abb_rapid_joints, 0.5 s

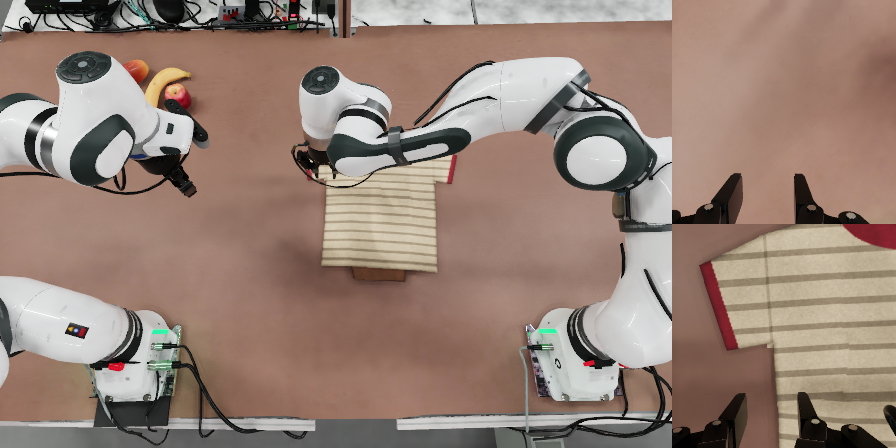R joints 20 51 46 -83 -39 119 78, 407 64 98, 0 1 -100, -5 -100 -1, 40. L joints -17 -40 -13 -156 -9 117 25, 295 362 260, 0 0 -100, -73 -68 0, 39. Camera -94 19 1036, 36 2 -93, 0 -100 -2
T_ROB_R: MoveAbsJ [20.4,51.1,46.3,-83.4,-39.2,118.9,78.3], vmax, fine, tool0;
T_ROB_R: g_MoveTo 40.1;
T_ROB_L: MoveAbsJ [-16.6,-39.7,-13.2,-155.6,-8.8,116.8,25.2], vmax, fine, tool0;
T_ROB_L: g_MoveTo 39.3;

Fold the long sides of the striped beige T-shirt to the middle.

T_ROB_R: MoveAbsJ [21.7,55.9,43.3,-82.9,-41.6,122.8,77.0], vmax, fine, tool0;
T_ROB_R: g_MoveTo 39.9;
T_ROB_L: g_MoveTo 39.8;
